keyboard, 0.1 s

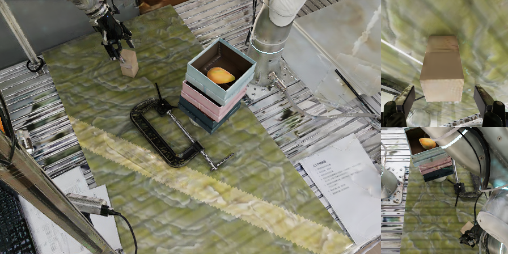R -225 912 833, 38 91 -13, 32 0 95, 73. Camera 1007, 1 87 50, 100 -1 0

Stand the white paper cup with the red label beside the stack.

> d2 r18 s4 i1 q1 j1 x1
